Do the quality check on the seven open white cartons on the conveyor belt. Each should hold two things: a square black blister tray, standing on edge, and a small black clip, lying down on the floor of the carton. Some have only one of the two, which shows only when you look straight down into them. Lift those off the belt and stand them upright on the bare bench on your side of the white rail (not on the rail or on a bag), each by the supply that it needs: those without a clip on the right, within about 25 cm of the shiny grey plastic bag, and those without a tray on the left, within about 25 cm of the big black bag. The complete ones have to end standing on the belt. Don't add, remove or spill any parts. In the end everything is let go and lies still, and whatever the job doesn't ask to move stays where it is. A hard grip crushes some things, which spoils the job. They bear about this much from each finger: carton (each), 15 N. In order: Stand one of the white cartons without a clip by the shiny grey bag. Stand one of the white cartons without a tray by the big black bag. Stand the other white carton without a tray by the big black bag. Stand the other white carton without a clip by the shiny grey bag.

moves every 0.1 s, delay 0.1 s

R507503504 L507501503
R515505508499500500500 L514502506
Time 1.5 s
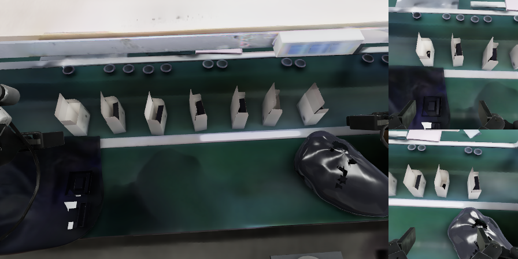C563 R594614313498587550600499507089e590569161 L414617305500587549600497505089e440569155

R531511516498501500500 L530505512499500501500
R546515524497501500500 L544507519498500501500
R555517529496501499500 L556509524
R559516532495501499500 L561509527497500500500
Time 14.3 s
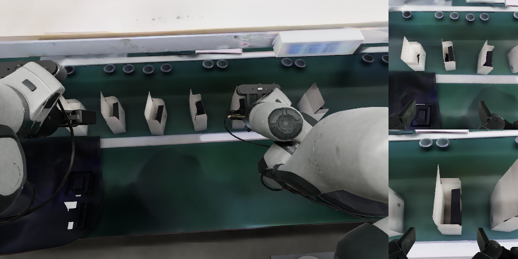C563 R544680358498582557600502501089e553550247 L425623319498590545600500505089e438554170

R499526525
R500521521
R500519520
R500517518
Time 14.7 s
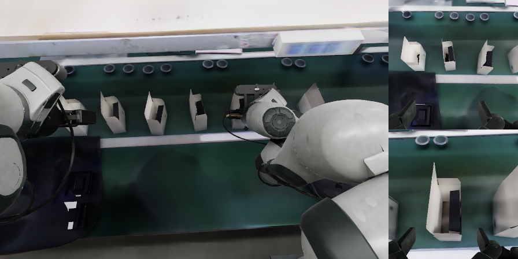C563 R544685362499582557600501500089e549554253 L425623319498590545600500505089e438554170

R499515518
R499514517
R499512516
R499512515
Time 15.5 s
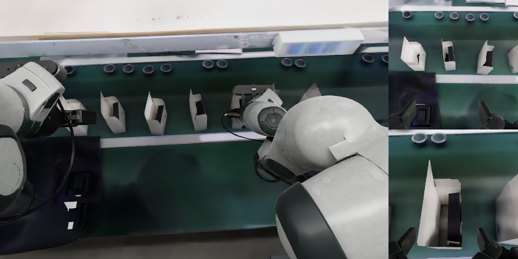C563 R544691366500582557600500500089e546559258 L425623319498590545600500505089e438554170

R498506509
R498505509
R498504508
R498504508
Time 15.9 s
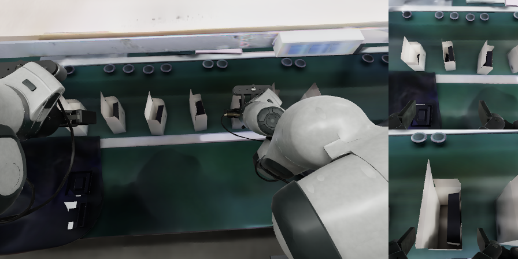C563 R544691366500582557600500500089e545560259 L425623319498590545600500505089e438554170

R499504507
R499503505
R500502503
hold
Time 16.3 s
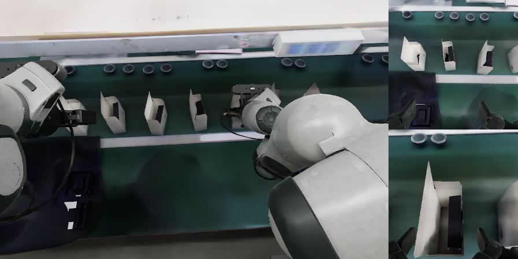C563 R544692368500582558600500500089e544561261 L425623319498590545600500505089e438554170

hold
hold
hold
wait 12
R500499499500500500460
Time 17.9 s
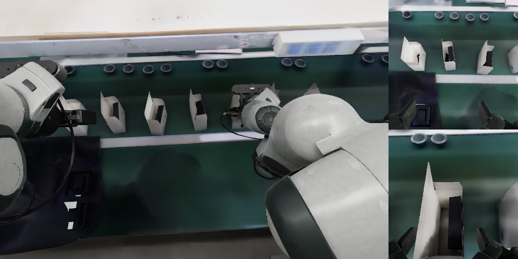C563 R543693368500582558600500500089e544562261 L425623319498590545600500505089e438554170

R500499499500500500460
R500500499500500500460
R501500499500500500469
R501500499500500500479
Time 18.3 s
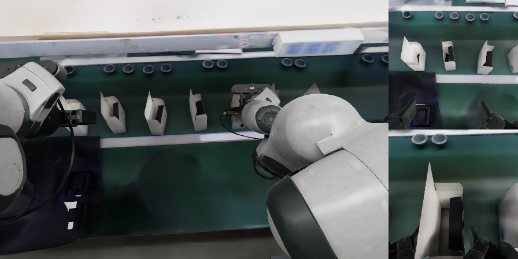C563 R543692368500581558600500500064e544562261 L425623319498590545600500505089e438554170

R501500499500500500488
hold
hold
hold
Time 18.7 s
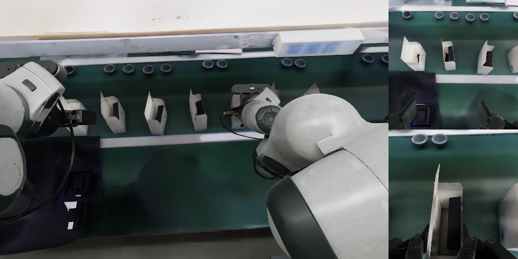C563 R543692368500581558600500500048e544562261 L425623319498590545600500505089e438554170

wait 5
R500497499
R499494498
R499486497
R498479496
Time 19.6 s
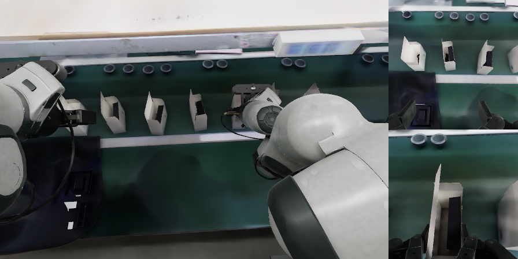C563 R544692368500581558600500500048e545561260 L425623319498590545600500505089e438554170

R498471495
R498467493
R499470492
R499476492
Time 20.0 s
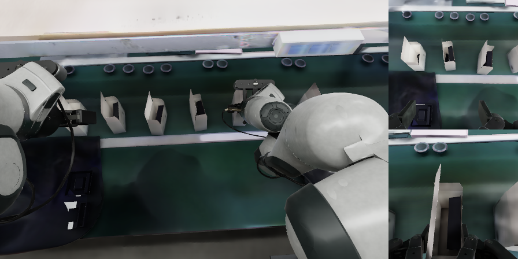C563 R544684368499581559600501499048e548557256 L425623319498590545600500505089e438554170

R499486493
R500493495
R500497497
R500499498
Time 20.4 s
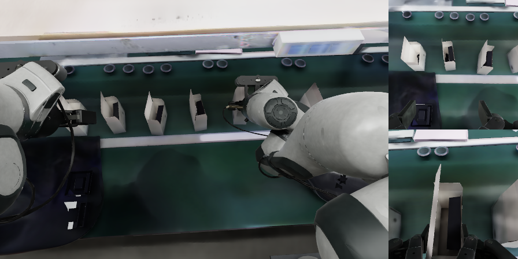C563 R543679366499581559600502499048e553553253 L425623319498590545600500505089e438554170

hold
hold
hold
hold
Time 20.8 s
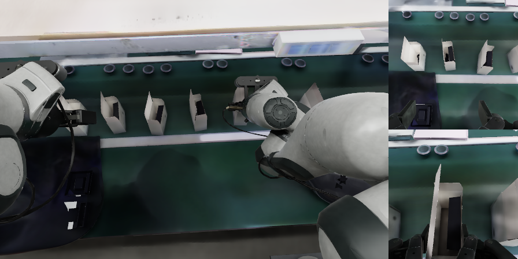C563 R543680366499581558600501500048e553552252 L425623319498590545600500505089e438554170

R500499502
R500499502
R500499502
R500499502
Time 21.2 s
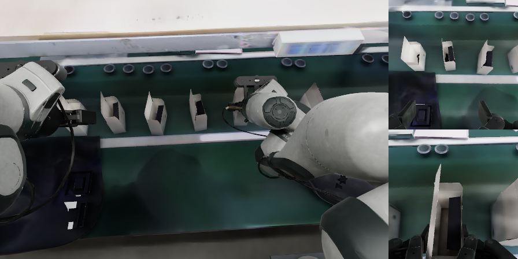C563 R543679365500582558600500500048e553552251 L425623319498590545600500505089e438554170

R502499497500503500500
R503499491500506500500
R505498477500512500500
R507500464500517501500
R509501452500522501500
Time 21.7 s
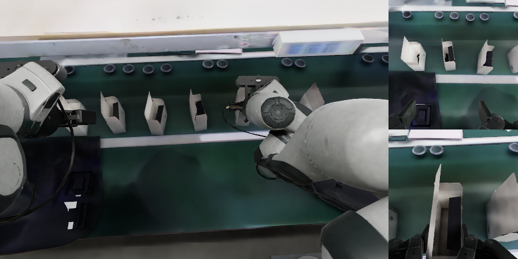C563 R545678363504582558600499494048e552551247 L425623319498590545600500505089e438554170

R512501446501525501500
R517499445502527500500
R520496447503528499500
R526494451504528498500
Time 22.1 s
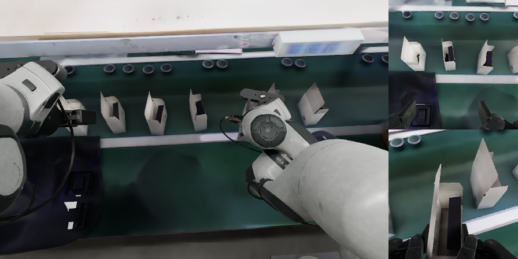C563 R548678347516584552596500472048e548550231 L425623319498590545600500505089e438554170

R530491455505529498500
R537490461505529497500
R541489466505528497500
R546490475505526497500
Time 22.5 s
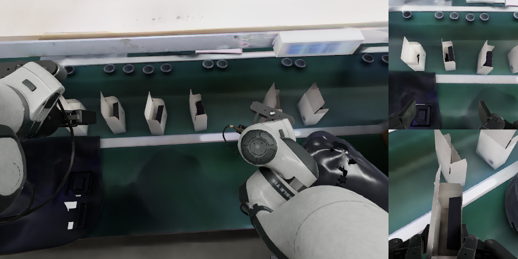C563 R555678332530584545585499447048e546551216 L425623319498589545600500505089e438554170

R549491481505525498500
R548499486505523498500
R545507489504521498500
R534517493504515498500
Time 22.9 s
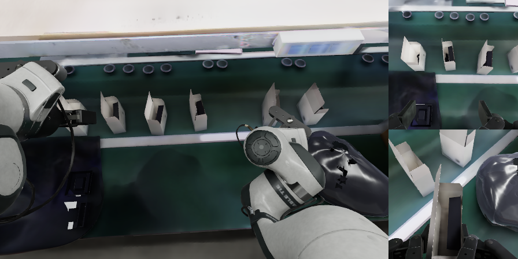C563 R567678326541583538570498429048e544553210 L425623319498590545600500505089e438554170

R525525497503511498500
R515527501504507498500
R509525503504504499500
R506519505504502499500
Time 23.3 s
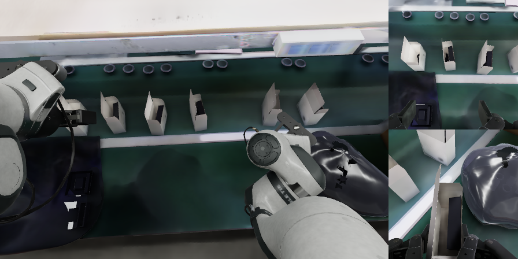C563 R573685324545583534563498422048e540554215 L425623319498590545600500505089e438554170

R506513506504502499500
R505507506504502499500
R505503506504501499500
R504501507504501499500
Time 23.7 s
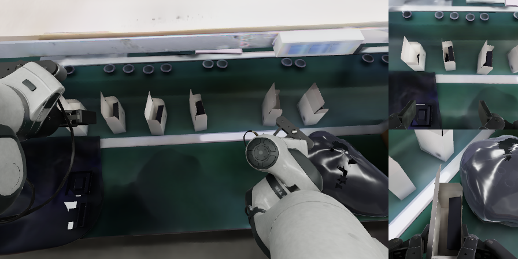C563 R574689323545583533562498422048e537556219 L425623319498590545600500505089e438554170

R504500507504501499500
R505500507504501499500
R505500506504501499500
R505500505503501499500
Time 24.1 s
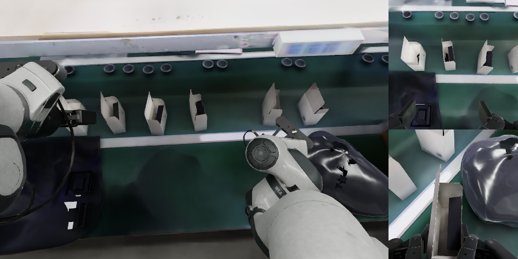C563 R574689324545583534562499422048e537556219 L425623319498590545600500505089e438554170

R504500503
R502500502
hold
hold
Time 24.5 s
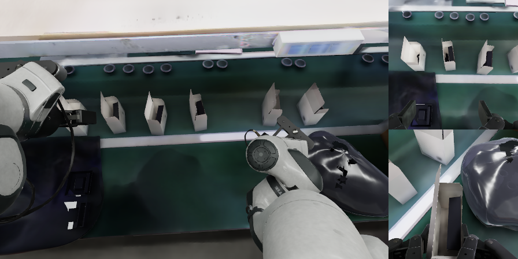C563 R575689325546581536561500421048e535557220 L425623319498590545600500505089e438554170

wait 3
R499503499
R499506499
R499508499
R500509500
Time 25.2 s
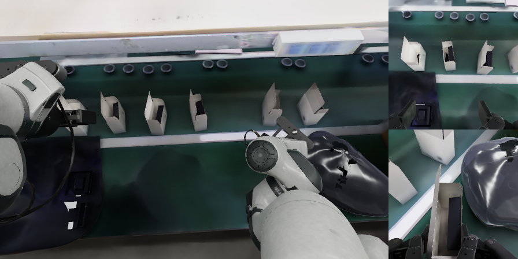C563 R575690325546581536562500421048e534558220 L425623319498590545600500505089e438554170

R500507500
R500504501
R500502501500500500540
R499500502500500500540
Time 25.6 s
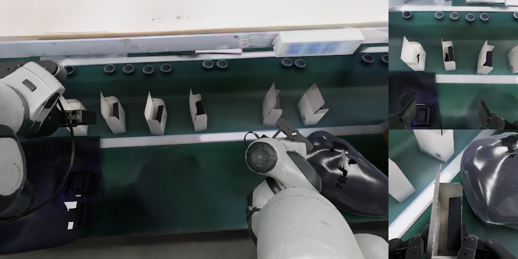C563 R575692325546581536561500421048e534558222 L425623319498590545600500505089e438554170

R499499501500500500540
R499499501500500500531
R499495501500500500523
R499490501500501500514
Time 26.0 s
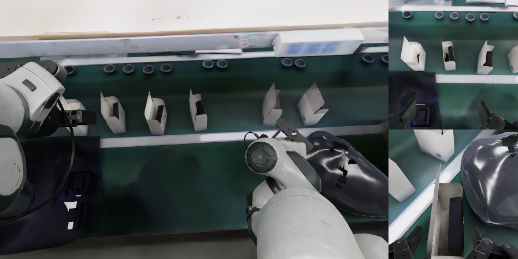C563 R575692325546581536562500421080e534558222 L425623319498590545600500505089e438554170

R499480500500501500505
R499471498
R497459495
R496451493
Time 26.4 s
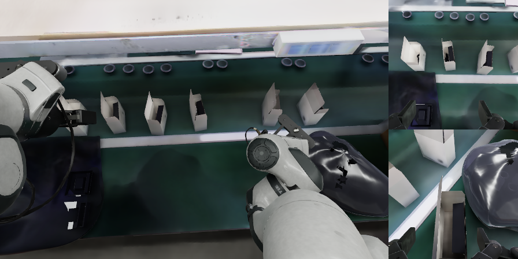C563 R575686327546581537560502420089e536557218 L425623319498590545600500505089e438554170

R497441492497498499500
R498435491497497499500
R499440496497492499500
R500448501497488499500
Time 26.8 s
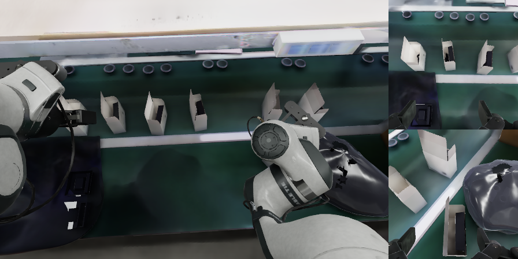C563 R573669327545581538561503421089e543554204 L425623319498590545600500505089e438554170

R503467507497482499500
R506483512496479499500
R507498515496476499500
R507509517495474499500
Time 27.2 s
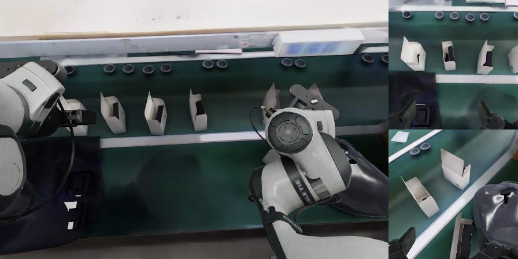C563 R573655332539579546574503432089e549554196 L425623319498590545600500505089e438554170

R507517518495472500500
R506521519494472500500
R507524521494472501500
R505526523494472501500
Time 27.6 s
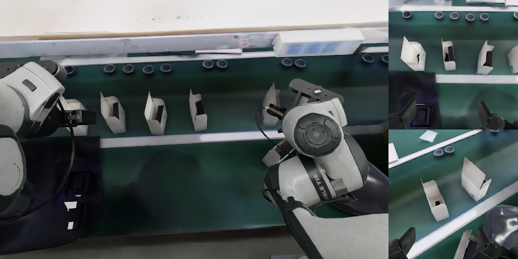C563 R574655339528578555589501453089e554549204 L425623319498590545600500505089e438554170

R504530524494473501500
R503532526494475501500
R502534527495478502500
R500534528495481502500
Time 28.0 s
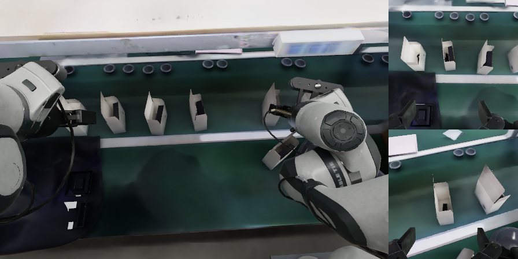C563 R576659347516579559597499476089e562544219 L425623319498590545600500505089e438554170

R497532523496486503500
R494528518497490503500
R493523514497493502500
R494520511498495502500
